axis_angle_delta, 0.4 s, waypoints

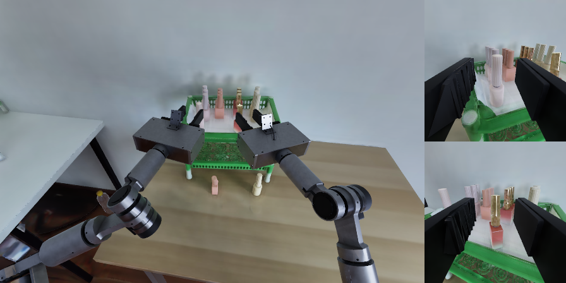R 752 -102 285, 94 33 -4, 33 -94 -3, 44. L 764 56 290, 94 -34 -4, -34 -94 -1, 45. Base. Head 0 42. Camera 290 0 613, 74 0 -67, -1 -100 -1

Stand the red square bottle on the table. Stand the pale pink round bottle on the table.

right position: 4.8 1.6 -0.1; rotation: -0.07 0.81 0.58 0.7; gripper: 4.4
left position: 4.5 -1.9 -0.2; gripper: 4.3
base: 0.0 0.0 0.0
